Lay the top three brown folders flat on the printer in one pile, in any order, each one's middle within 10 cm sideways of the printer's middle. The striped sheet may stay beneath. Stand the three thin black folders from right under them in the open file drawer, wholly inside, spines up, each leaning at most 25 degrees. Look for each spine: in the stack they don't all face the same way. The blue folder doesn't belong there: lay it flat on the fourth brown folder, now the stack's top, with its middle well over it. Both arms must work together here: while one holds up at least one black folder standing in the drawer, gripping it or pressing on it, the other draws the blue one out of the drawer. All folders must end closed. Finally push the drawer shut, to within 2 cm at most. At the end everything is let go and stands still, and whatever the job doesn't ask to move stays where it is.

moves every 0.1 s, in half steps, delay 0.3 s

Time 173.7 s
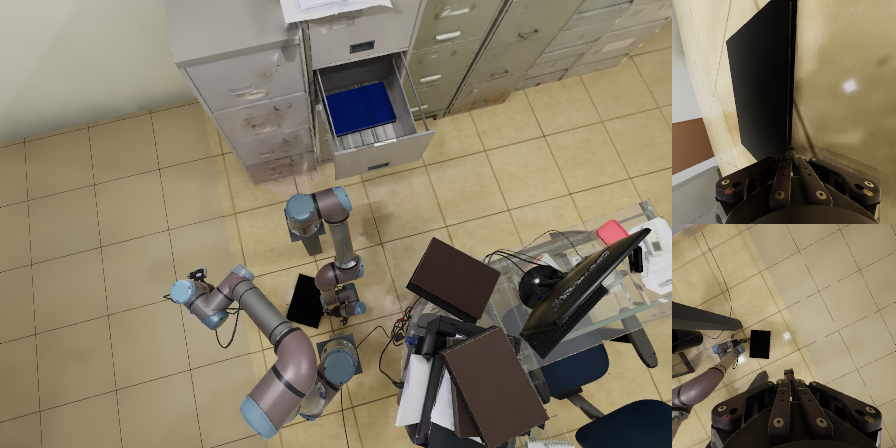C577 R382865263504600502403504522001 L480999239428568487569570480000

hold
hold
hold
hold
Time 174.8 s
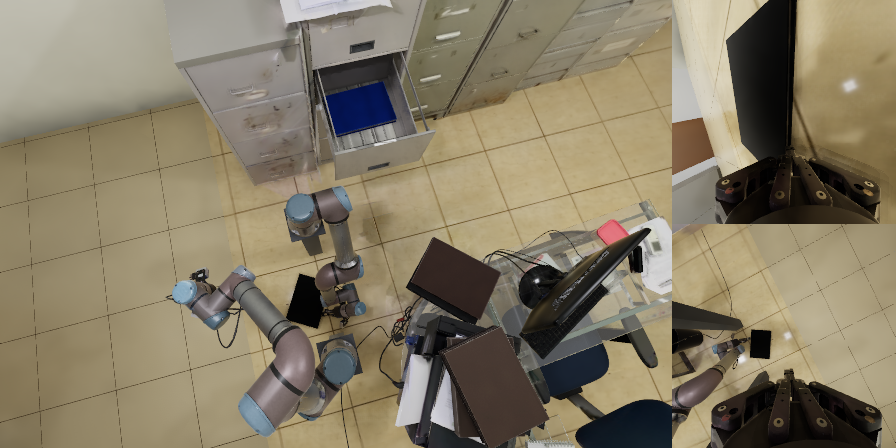C577 R383871263506600502403505522001 L480999239428568487569570480000

R535750481506498481500
R538756480506498479500
R538758480508498480500
R539756481508498480500
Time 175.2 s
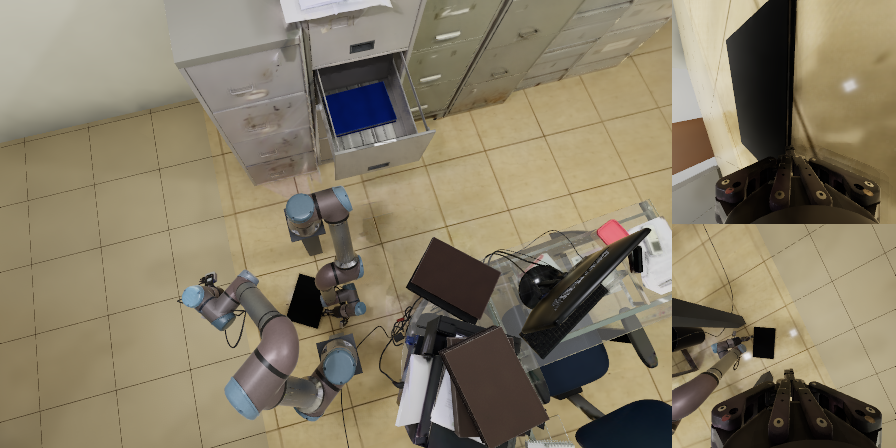C577 R386895262513599504403511522001 L480999239428568487569570480000

R541756483508500480500
R542754486508500480500
R541752490508500480500
R544750493506498479500
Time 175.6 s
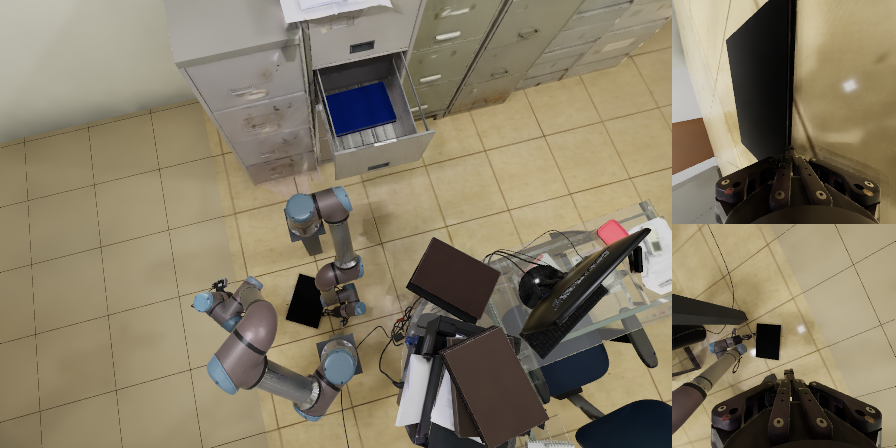C577 R391926260521597507404519521001 L480999239428568487569570480000

R545746495506498479500
R548744500506498479500
R551742503506498479500
R555738506508498480500
